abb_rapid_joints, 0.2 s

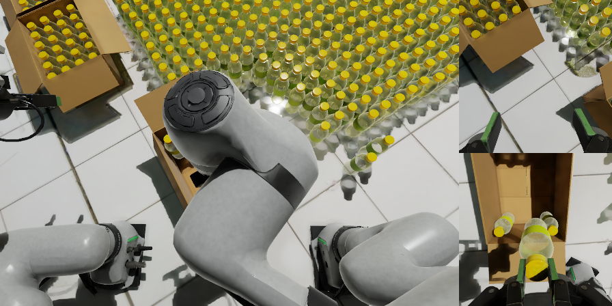R joints 28 -31 30 -130 15 101 23, 173 -15 386, 0 -2 -100, 51 -86 2, 30. L joints 5 -63 7 -161 2 127 10, 349 446 403, 48 1 -88, 1 -100 0, 91. Camera 59 -45 929, 28 4 -96, 1 -100 -4
T_ROB_R: MoveAbsJ [28.2,-31.2,30.2,-130.1,14.6,101.3,22.7], vmax, fine, tool0;
T_ROB_R: g_MoveTo 29.9;
T_ROB_L: MoveAbsJ [4.6,-63.0,6.8,-160.8,2.5,126.7,9.8], vmax, fine, tool0;
T_ROB_L: g_MoveTo 90.8;

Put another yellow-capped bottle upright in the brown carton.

T_ROB_R: MoveAbsJ [29.2,-31.6,32.4,-129.4,16.7,101.3,26.2], vmax, fine, tool0;
T_ROB_R: g_MoveTo 0.0;
